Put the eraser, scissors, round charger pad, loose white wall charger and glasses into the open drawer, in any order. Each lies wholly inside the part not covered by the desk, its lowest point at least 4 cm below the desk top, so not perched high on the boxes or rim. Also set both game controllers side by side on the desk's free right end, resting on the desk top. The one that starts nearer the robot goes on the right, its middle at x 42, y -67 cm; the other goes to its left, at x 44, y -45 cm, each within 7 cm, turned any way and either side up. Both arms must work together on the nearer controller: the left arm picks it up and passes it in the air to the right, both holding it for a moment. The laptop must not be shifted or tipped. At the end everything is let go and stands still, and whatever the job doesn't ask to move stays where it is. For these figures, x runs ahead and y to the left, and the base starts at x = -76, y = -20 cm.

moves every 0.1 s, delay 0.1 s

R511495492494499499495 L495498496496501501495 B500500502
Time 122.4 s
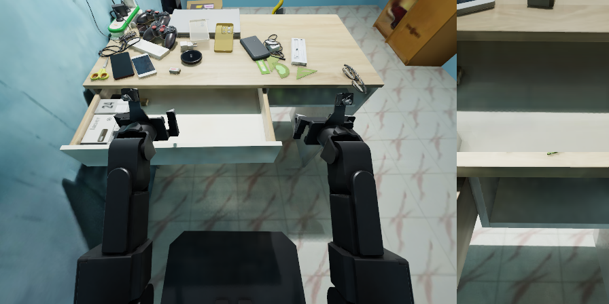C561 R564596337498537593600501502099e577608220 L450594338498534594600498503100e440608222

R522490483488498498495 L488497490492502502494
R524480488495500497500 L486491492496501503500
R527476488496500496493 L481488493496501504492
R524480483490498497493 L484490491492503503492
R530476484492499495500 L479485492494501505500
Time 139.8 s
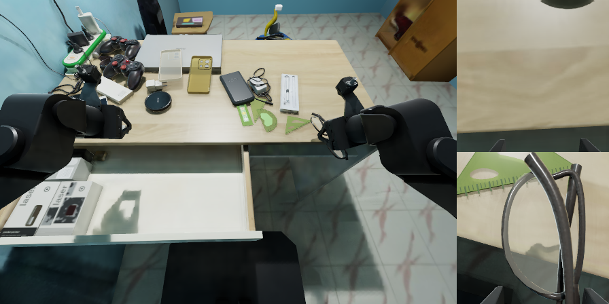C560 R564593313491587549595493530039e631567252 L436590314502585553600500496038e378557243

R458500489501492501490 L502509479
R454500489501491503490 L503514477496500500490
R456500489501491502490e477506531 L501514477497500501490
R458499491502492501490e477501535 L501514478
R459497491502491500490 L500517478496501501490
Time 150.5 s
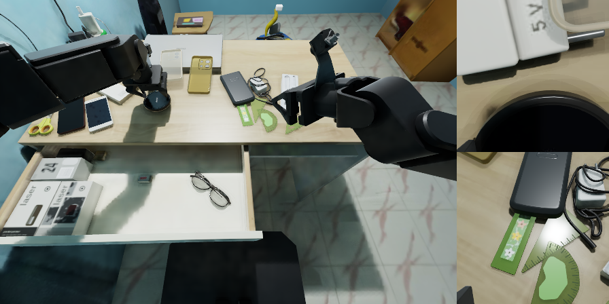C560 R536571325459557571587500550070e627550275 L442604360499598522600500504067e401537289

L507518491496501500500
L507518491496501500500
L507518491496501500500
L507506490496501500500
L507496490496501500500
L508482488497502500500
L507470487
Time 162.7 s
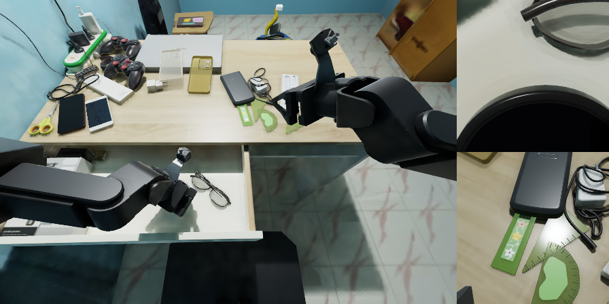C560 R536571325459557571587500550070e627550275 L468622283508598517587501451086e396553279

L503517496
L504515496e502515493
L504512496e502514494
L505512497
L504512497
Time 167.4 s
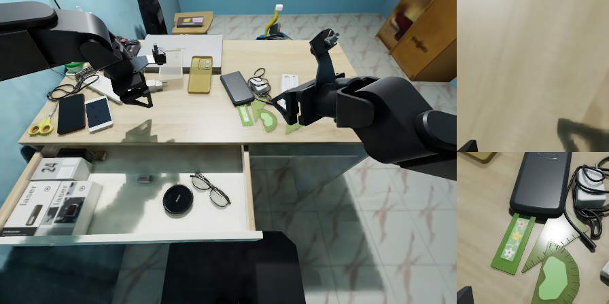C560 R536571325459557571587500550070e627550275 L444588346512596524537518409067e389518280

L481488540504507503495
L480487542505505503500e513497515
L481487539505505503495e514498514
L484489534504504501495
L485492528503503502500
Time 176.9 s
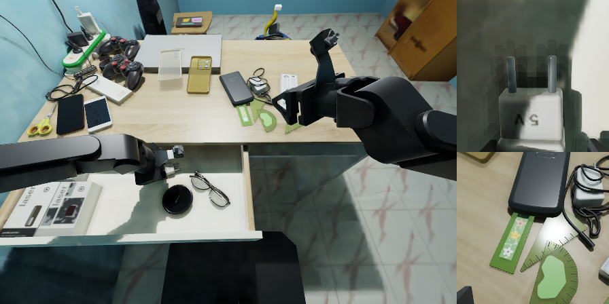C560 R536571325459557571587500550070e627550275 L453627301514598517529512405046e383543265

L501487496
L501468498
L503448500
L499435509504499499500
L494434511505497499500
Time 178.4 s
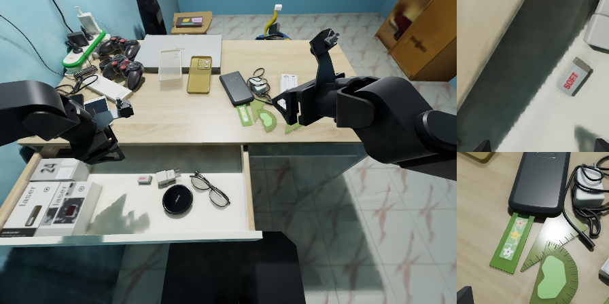C560 R536571325459557571587500550070e627550275 L430596304510598515562506422056e372523246

L463487515502485500505
L462487516502484500505
L462486515503485501500
L461486514503485501500
L461485514502484499500
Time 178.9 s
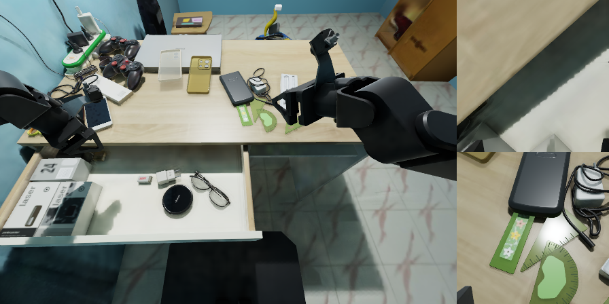C560 R536571325459557571587500550070e627550275 L415594308506598516578505438060e370520240

L463486514503485500500
L460485515503484501507
L461485514502484500507
L462485514503485500500
L461485513503485500505
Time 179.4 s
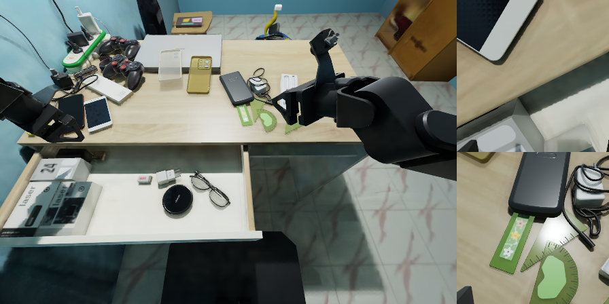C560 R536571325459557571587500550070e627550275 L400592314503599517591504458066e370518238

L459485513502483500500
L462484513503485500500
L463484513503485500500
L461484512502483499500
L464484513503485499500
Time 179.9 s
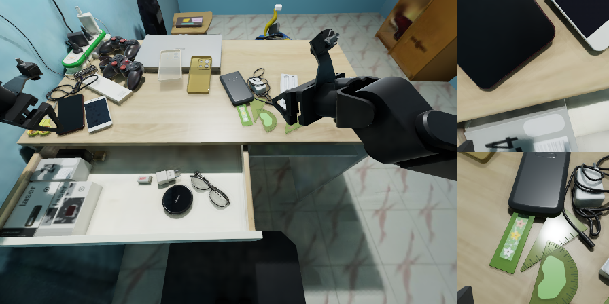C560 R536571325459557571587500550070e627550275 L383590318499599516598504482070e370518237

L467485514503487500507
L472486512502488499507e500505501
L477487514503490499500e500506502
L483494510502492499500
L488501503500494499500
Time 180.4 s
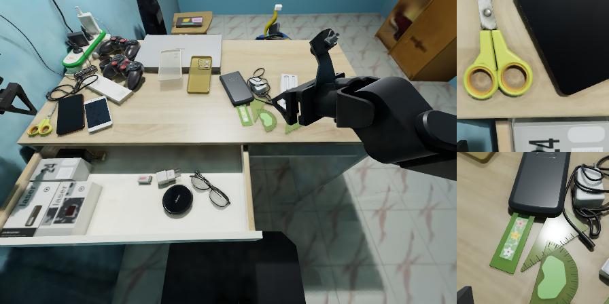C560 R536571325459557571587500550070e627550275 L370584323496598518600504501076e370519237

L494504503500497499500
L499507502
L502509503
L502508502
L500508501
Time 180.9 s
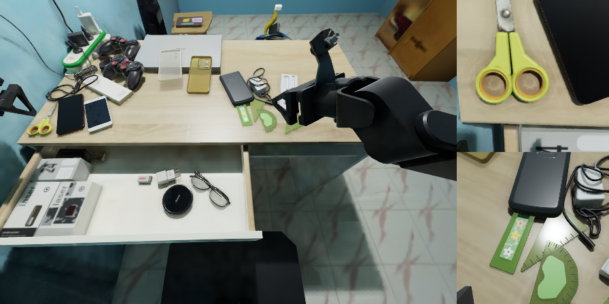C560 R536571325459557571587500550070e627550275 L368587324496598519600504504076e370520239

L500508501
L501508500
L502505500
L501503499
hold
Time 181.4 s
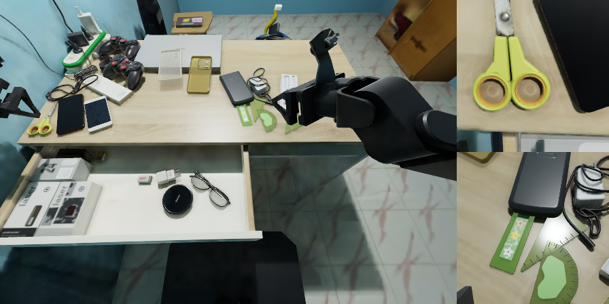C560 R536571325459557571587500550070e627550275 L368589324496598518600503504076e370521240

hold
hold
L501502500
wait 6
L493508500
L486514499
L482516497
L484512497
L490507499
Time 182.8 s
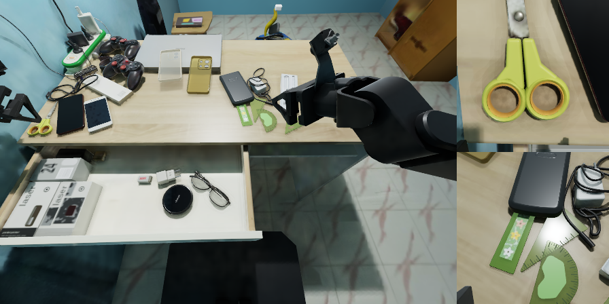C560 R536571325459557571587500550070e627550275 L363594324496598519600503504076e370522241

L496507500
L499508501
L500509501
L499508501
L499507501
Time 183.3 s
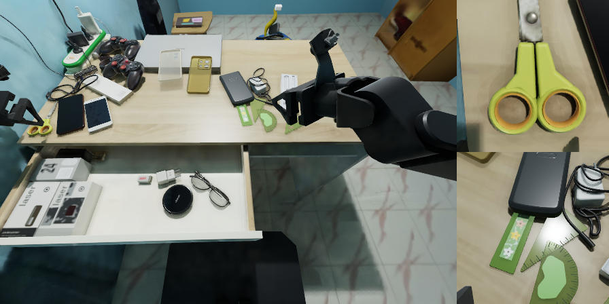C560 R536571325459557571587500550070e627550275 L362598325497598518600503504076e371523242

L499508501
L499507501
L498503500
hold
L498499500
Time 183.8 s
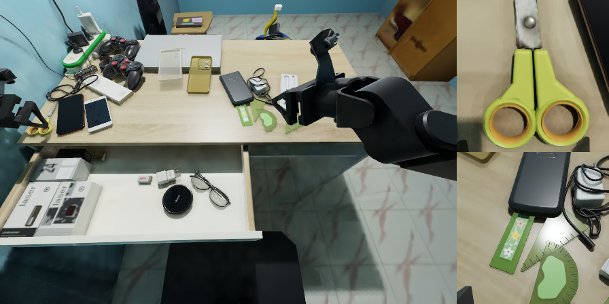C560 R536571325459557571587500550070e627550275 L362600325497598518600502504076e371524244

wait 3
L497505501
L495511502
L496511500
L500507499
L500507501
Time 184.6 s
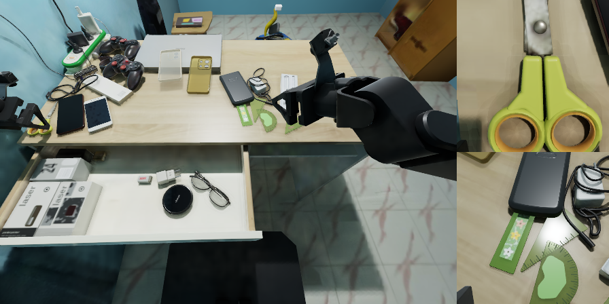C560 R536571325459557571587500550070e627550275 L361603326497598518600502505076e371526245

L499512502
L500514501
L500513499
L500509499
L499508498
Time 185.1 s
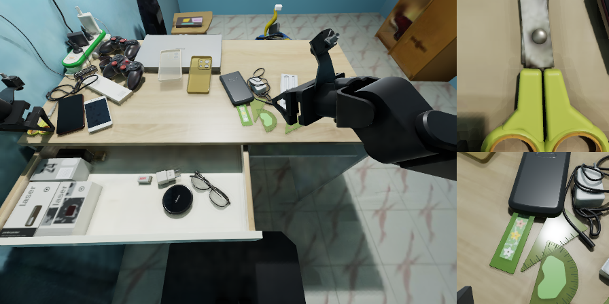C560 R536571325459557571587500550070e627550275 L361607326497598519600502505076e372527247

L500507499
L500507499
L500507498499500501471
L500507498499500501470
L498506497498500502483
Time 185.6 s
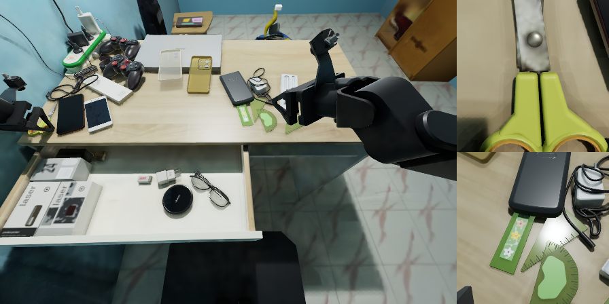C560 R536571325459557571587500550070e627550275 L362607327498598520600502503064e372527247

L497506496498500502484
L498505496499500501484
L498505496498499501484
L498495496
L498484496
L502469495
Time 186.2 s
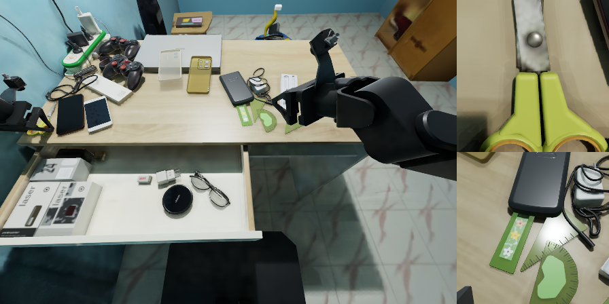C560 R536571325459557571587500550070e627550275 L362607326497599516600502505064e372526245

L505459494
L509454495504501501490
L514457494505501500490
L513471497504502499490
L505482502503501500490
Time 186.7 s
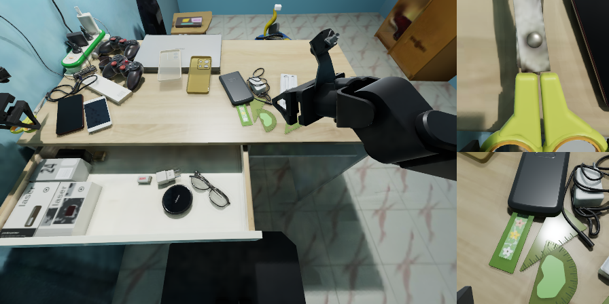C560 R536571325459557571587500550070e627550275 L366594320496599515600504503064e370521240

L500488504
L499489505503500500490
L499489505503500500490
L499489505503500500490
L499491503
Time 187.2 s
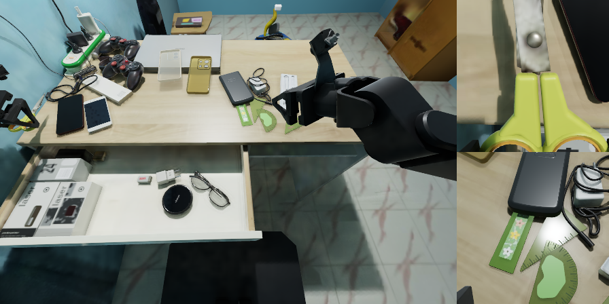C560 R536571325459557571587500550070e627550275 L366593321496599516600504504064e370520239

L499495501
L498497500
hold
hold
hold
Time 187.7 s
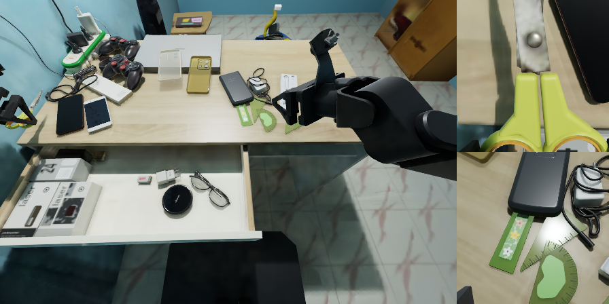C560 R536571325459557571587500550070e627550275 L366592321496598517600504504064e370519237

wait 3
L511501490
L523502481
L524505479
L528510477498503499490
L531513474497501499490
L533514468496503500490
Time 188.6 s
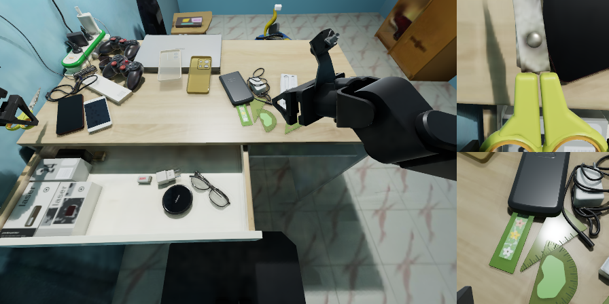C560 R536571325459557571587500550070e627550275 L375588315495598521600504507064e369516232

L535514469497503500490
L535514467496502499490
L535513468496503499490
L533512468496503499490
L535512467496503499490
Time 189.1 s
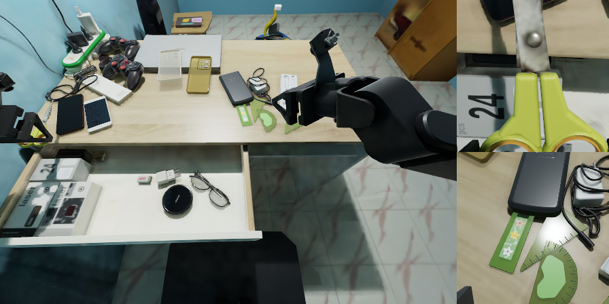C560 R536571325459557571587500550070e627550275 L389590304495598521600504506064e369512227

L534512467496502499490
L535513467496503499490
L534512467496503499490
L533511467496502499490
L533511467497502499490
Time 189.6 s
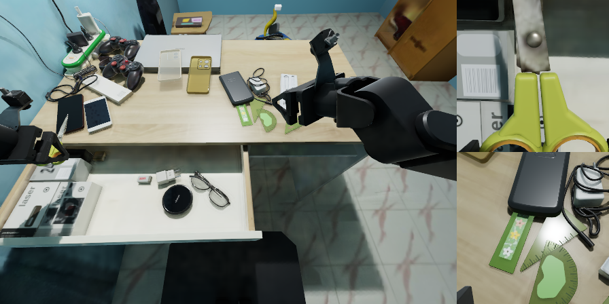C560 R536571325459557571587500550070e627550275 L403591293495598522600504506064e369511225

L535513466496503499490
L535513465495503499490
L534519470496503498490
L536527473497504498490
L534530473496504498490
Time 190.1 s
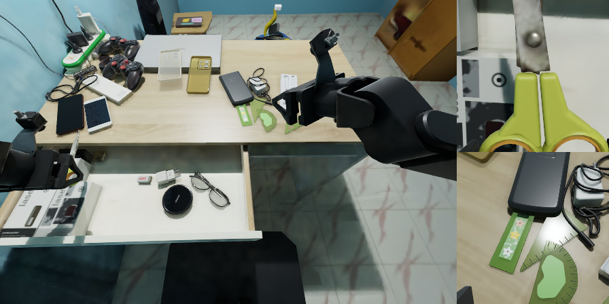C560 R536571325459557571587500550070e627550275 L414596281493597522599506509064e369514229

L529535477496504497490
L520540483496503498490
L514542483495502498490
L508544488495501499490
L503546489495500500490e504533509
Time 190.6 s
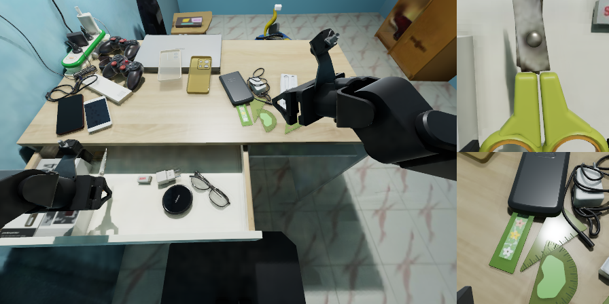C560 R536571325459557571587500550070e627550275 L422610277496598522600503505064e370526238

L504545492496500500490e505534508
L503542493497500499490
L502539496
L500534491496499501490
L503527490496500500490
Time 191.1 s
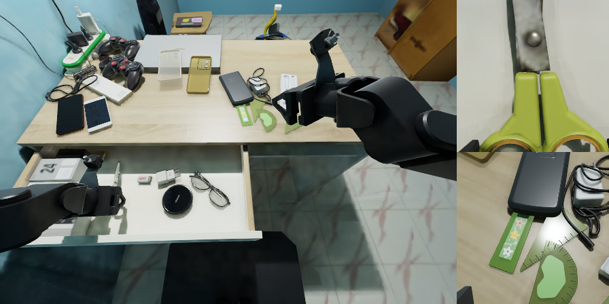C560 R536571325459557571587500550070e627550275 L422626277495598521600504505064e371535241

L505517490497501499514
L503512489497500500514
L505510489497501499511
L506510488496501499500
L505510489496500500500
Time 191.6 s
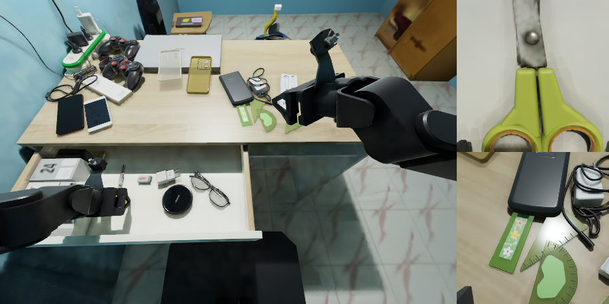C560 R536571325459557571587500550070e627550275 L422628278496598521600503505076e372538241

L505509489497501499500
L505507492
L500487495
L499469498
L501451502
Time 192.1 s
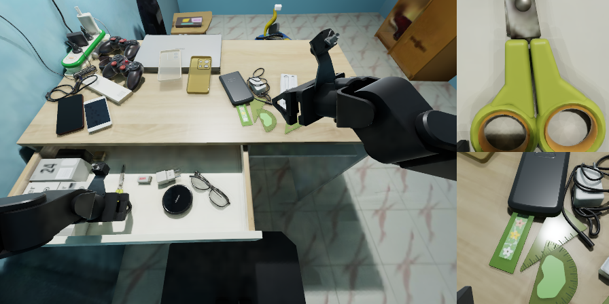C560 R536571325459557571587500550070e627550275 L424627272497599514600503504076e372536240

L499441508504500500500
L500438511505500500500
L501439510506501499500
L489443514512501499500
L477448516516499500500
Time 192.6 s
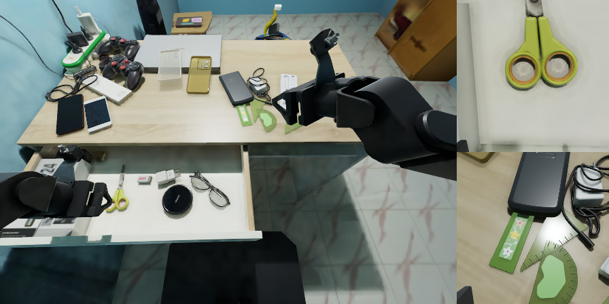C560 R536571325459557571587500550070e627550275 L423602273499598519600501504076e370519232

L464460517518497503495
L466470518518498502495
L471481512512497502500
L466482513513496503500
L468481514515498501500e510467480
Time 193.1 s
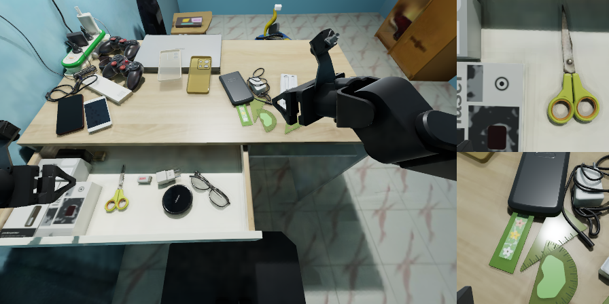C560 R536571325459557571587500550070e627550275 L411589281499589545600499505072e371499217

L466482510512496503500e510471483
L466486506509496504494
L476488508510498501494
L474489505508497502500
L476489504507497502500
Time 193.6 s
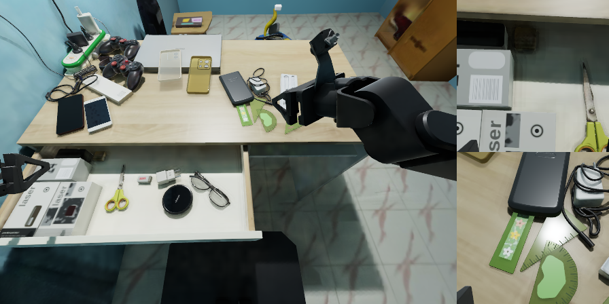C560 R536571325459557571587500550070e627550275 L398583286496579561600499508066e374490211

L484490505505498501500
L489495506503498501500
L494499507503498501500
L497501508
L501503509
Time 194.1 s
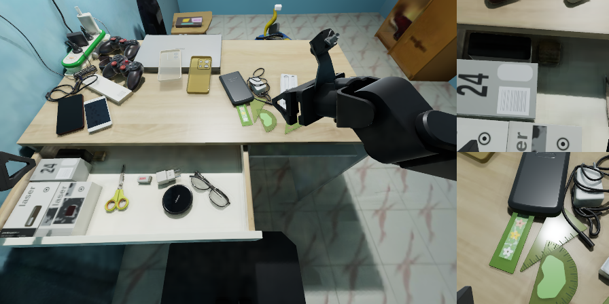C560 R536571325459557571587500550070e627550275 L394583287493577563599500511066e375489210

L501504510
L500503509
L500502508
L500499506
L501498504
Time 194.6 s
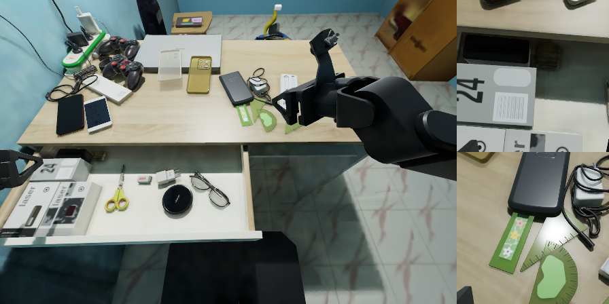C560 R536571325459557571587500550070e627550275 L394585289493577563599500511066e373492212

L501497504
L501497504
L502497504
L501497504
L501498503
L501499502
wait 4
B504502494
B508505489
B512507483
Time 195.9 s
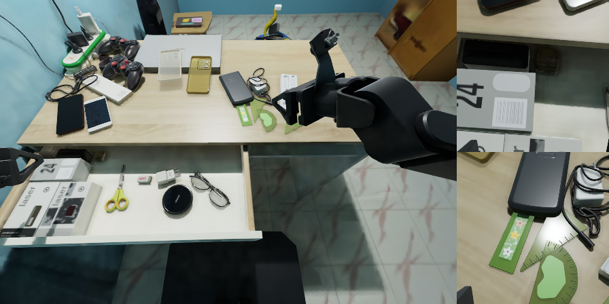C560 R536571325459557571587500550070e627550275 L394585290493576564599500511066e373492214

B514509482
B515510480
B515510480
B515510480
B516510480
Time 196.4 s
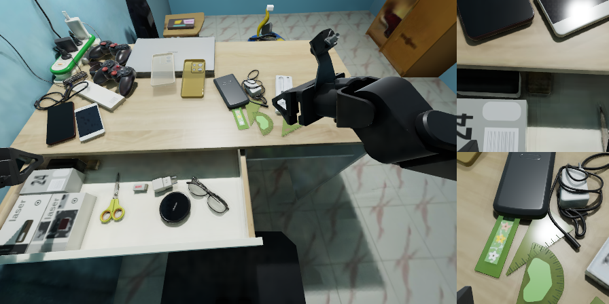C560 R538570326460557572587500549070e628550274 L396584293494576565600500509066e374492216

B516510480
B516510480
B515510480
B515510480
B515510480
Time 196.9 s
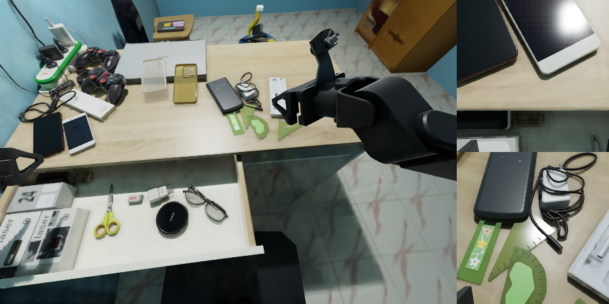C560 R537568328460557572587500549070e627548277 L394582295494576564600500510066e373490218

B515510480
B515510480
B515510480
B515510480
B515510480
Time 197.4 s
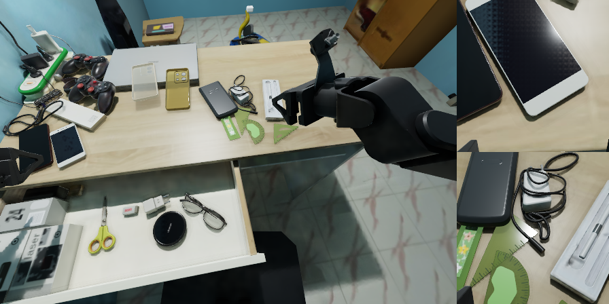C560 R535574328460557572587500549070e625554276 L392588295494576565600500509066e371496218

B515510480
B515510480
B515510480
B515511480
B516511480
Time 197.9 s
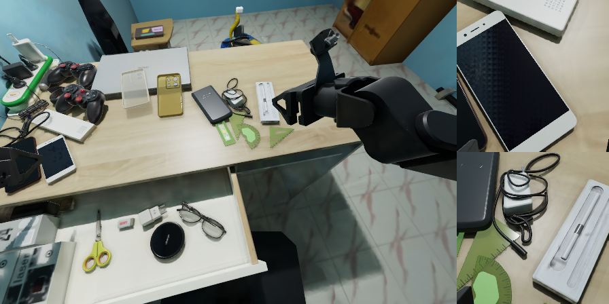C560 R532569331460557572587500549070e623548280 L390582297494576564599500510066e369490220

B516511480
B516510480
B515510480
B515510480
B515510480
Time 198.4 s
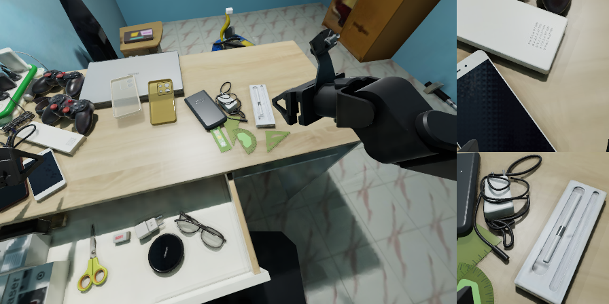C560 R533568328460557572587500548070e623548276 L391582295494576565600500509066e369490218

B515510480
B515510480
B515510480
B515510480
B515510480
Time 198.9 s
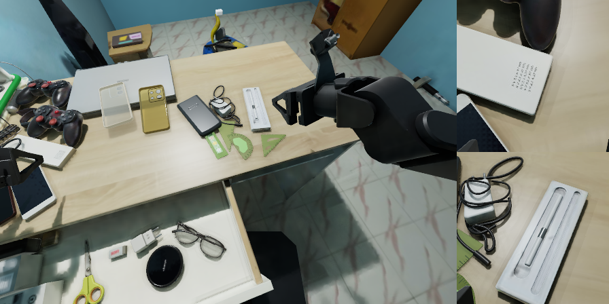C560 R533569329459557572587500549070e624549278 L391583295494576564599500510066e370491218

B515510480
B515510480
B511508486
B507506491
B504504496
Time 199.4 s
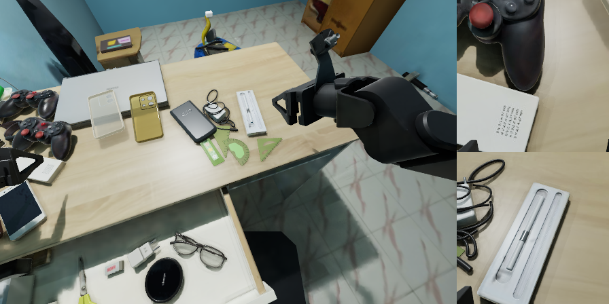C560 R535569331459557572587500549070e626548280 L393582297494576564599500510066e372490219

hold
hold
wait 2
L496510510
L491521520
L489526523499499499500
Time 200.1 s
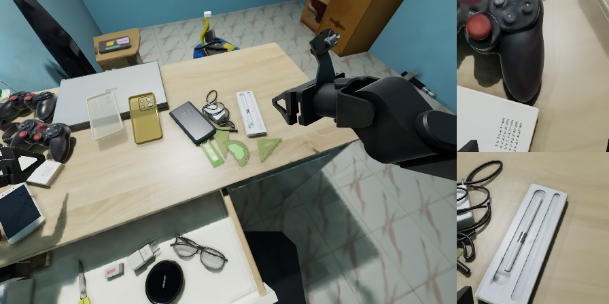C560 R535569330459557572587500550070e626548280 L392586299494576565600499510066e371494221

L487526521
L484525522499498501500
L487522520
L491519516
L492518513
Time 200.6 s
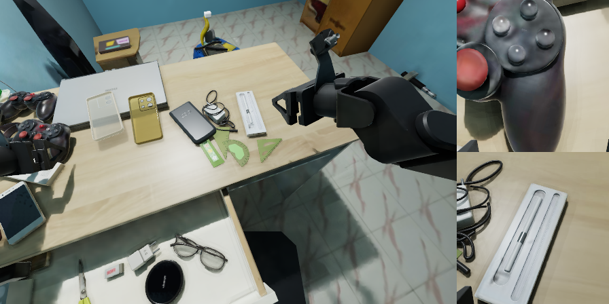C560 R535569330459557572587500550070e626548280 L388596310494576564599499511066e368505230

L494518512
L496516510
L496512504
L496510500
L497508497498499501460
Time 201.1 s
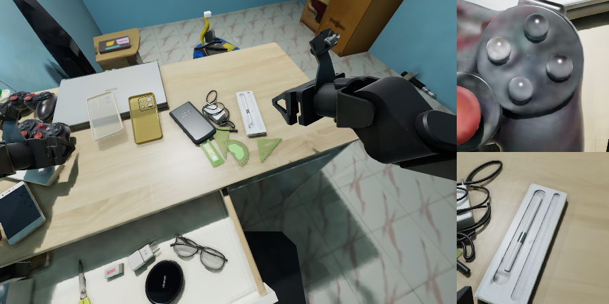C560 R535569330459557572587500550070e626548280 L387601315493576565599499511066e368511234

L498507496498499500460
L500506496498500500460
L499506496498499500470
L499506496498499500470
L500506496498500500470
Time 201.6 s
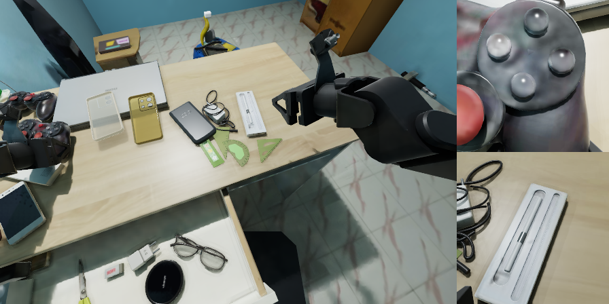C560 R535569330459557572587500550070e626548280 L387601315493576565599499512040e368511234

L500490496
L500475496
L501456499
L500442505503499501490
L506438517506499501490
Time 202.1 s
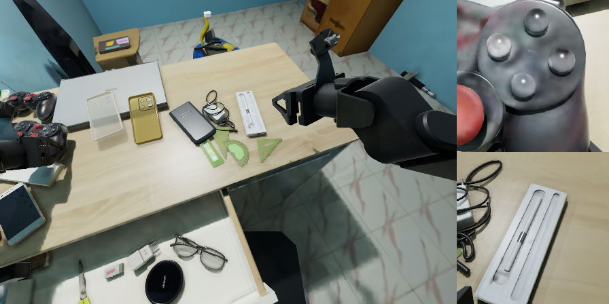C560 R535569330459557572587500550070e626548280 L388593312493580559599500512040e368507231

L515444522506500500490
L514465516505501500490
L507480510505502500490
L503491504
L501491504
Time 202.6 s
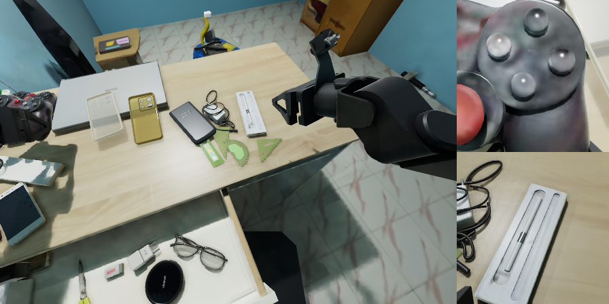C560 R535569330459557572587500550070e626548280 L391581316493579561599499512040e368505227

L500491504503500501490
L500491505503500501490
L501492504
L501494503
L500497501
